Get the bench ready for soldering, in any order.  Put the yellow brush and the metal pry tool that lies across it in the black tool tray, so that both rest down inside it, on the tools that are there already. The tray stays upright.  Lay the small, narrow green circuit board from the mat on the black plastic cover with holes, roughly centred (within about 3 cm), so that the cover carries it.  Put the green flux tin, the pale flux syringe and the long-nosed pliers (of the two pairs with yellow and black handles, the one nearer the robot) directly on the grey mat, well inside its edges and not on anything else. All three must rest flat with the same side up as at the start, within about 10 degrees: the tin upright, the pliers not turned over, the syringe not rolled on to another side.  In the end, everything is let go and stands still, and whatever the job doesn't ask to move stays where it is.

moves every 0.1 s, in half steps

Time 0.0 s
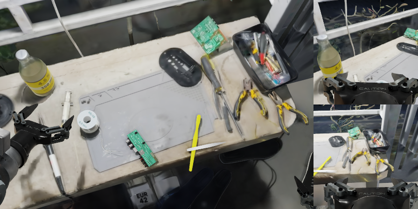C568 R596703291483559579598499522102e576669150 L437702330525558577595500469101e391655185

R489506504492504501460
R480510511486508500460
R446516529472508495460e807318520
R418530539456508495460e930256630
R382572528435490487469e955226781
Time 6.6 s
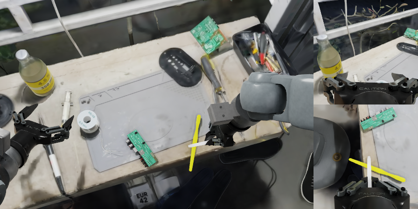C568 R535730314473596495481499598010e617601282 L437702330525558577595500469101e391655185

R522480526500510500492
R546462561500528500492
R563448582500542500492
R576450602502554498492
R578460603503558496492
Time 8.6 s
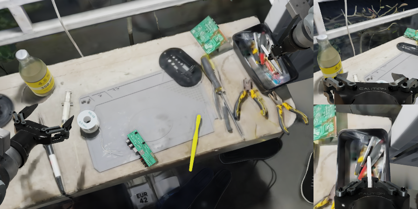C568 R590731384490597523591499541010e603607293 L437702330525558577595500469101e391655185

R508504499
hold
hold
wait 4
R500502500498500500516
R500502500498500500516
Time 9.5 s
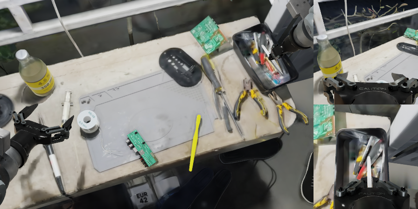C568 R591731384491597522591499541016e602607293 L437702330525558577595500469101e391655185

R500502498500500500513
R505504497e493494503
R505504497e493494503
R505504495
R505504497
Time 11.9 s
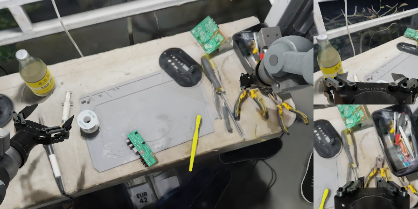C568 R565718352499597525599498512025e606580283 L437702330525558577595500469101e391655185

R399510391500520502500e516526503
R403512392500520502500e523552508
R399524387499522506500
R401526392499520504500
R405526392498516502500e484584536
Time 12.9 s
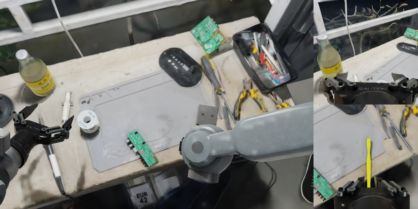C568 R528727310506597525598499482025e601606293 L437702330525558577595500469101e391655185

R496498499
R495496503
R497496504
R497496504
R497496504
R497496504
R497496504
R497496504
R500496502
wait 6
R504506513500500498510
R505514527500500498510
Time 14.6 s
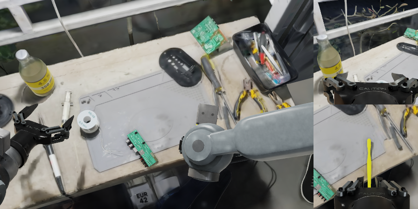C568 R528727311506597525598499482030e602608293 L437702330525558577595500469101e391655185

R510536546500500500507e522558492
R513556555e527580486
R513562531
R504552513
R500540500e503550492
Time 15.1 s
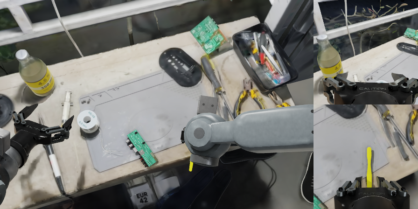C568 R530738320505596526598499482034e605619292 L437702330525558577595500469101e391655185

R500530498e508550489
R499516496
R500506498
hold
hold
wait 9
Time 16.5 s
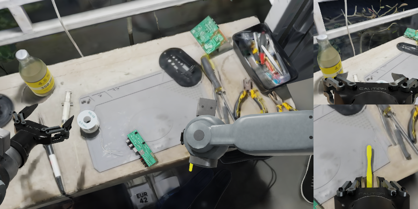C568 R530741320505597525598499482034e606625290 L437702330525558577595500469101e391655185

R500502500500500500466
R500502500500500500466
R502502498500500498478
R500502498500500500489
R500502498500500500489
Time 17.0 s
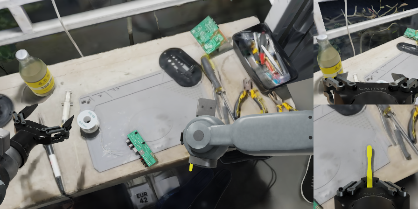C568 R530741320506596526598499482012e606625290 L437702330525558577595500469101e391655185

R500502498500500500489
R500476498
R500450498
R495438503
R493444503e523498486
R496468501e518512487
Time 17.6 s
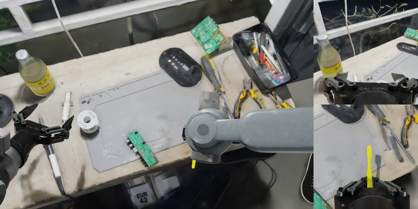C568 R531731320506596526598499482012e609622289 L437702330525558577595500469101e391655185

R492490499
R496498497
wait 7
R512488514500496500490
R525478531500494500490
R548456565500488500490
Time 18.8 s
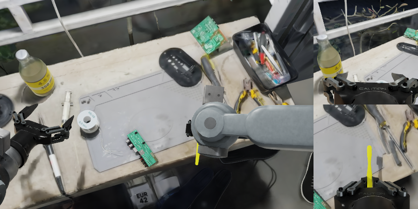C568 R534727323504597525599499487012e613620286 L437702330525558577595500469101e391655185

R566442586500480500490e558474457
R583446609504478501490e559484451
R585464608502476502490
R593480611502474500490
R596488618502472498490
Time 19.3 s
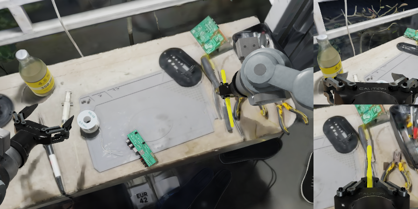C568 R553718349497597526599500514012e623613278 L437702330525558577595500469101e391655185

R598496614500474498490
R600496614500476500490
R609488620503476494490e416378553
R619486624503476492490e412428552
R612510616503484494490
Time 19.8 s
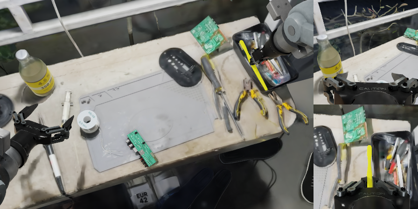C568 R574718376489597523592501539012e610596287 L437702330525558577595500469101e391655185

R596538602503492494490
R554562554
R525560522
R505542505e471516517
R502528500e471502515
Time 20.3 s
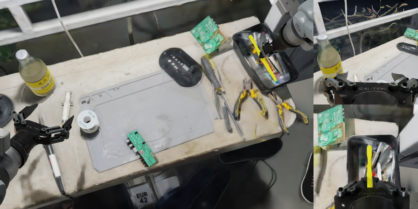C568 R583731385490597523591500541012e601606294 L437702330525558577595500469101e391655185

R506510503
R503500505
hold
hold
hold
hold
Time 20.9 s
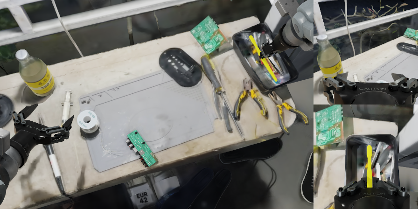C568 R584731386491597524591499541012e599606294 L437702330525558577595500469101e391655185

R500500500502500502515
R500500500500500500515
R502500498500500500512
Re491492505
R504500499e491494505
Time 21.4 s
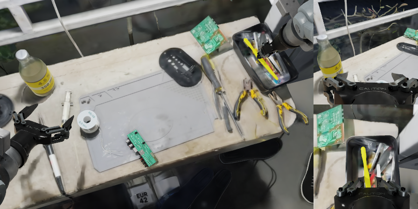C568 R583731386489596525591500541025e599605295 L437702330525558577595500469101e391655185

R505500497
R503500496
R502500498
hold
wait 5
R502474498
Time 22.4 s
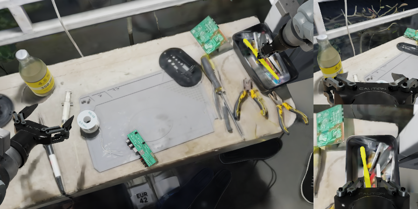C568 R584731385490597524591499541025e599603294 L437702330525558577595500469101e391655185

R503446496
R515422470500500500500
R527420436496498499500e536400457
R537456401494498499500e541412450
R538490387494496497500
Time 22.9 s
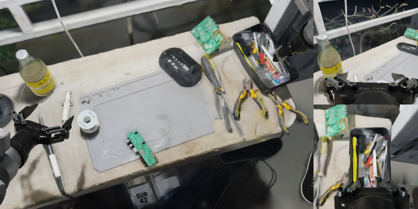C568 R591717371492597522591498542025e606587286 L437702330525558577595500469101e391655185

R541520369492496499500
R535524376494496499500
R536530384494498499500
R533532392494498499500e531482461
R524524421e514484476
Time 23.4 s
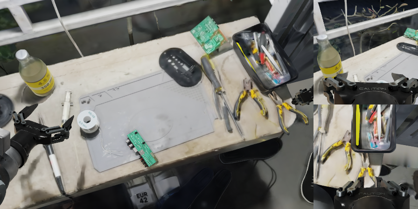C568 R602724342493598516590499544025e618580274 L437702330525558577595500469101e391655185

R513514447
R506504479
R499500494
R497496506
R497498506
R497498504
R497498504
R497498504
R497498504
R497498504
R497498504
R497498504
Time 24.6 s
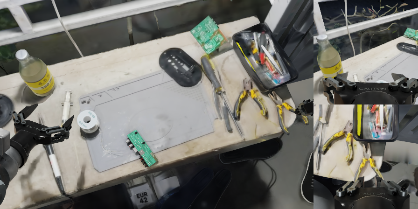C568 R603725337493598516590499544026e619579272 L437702330525558577595500469101e391655185

hold
hold
hold
R497504508500498500540
R491508515500498500540
R483520528498496500529
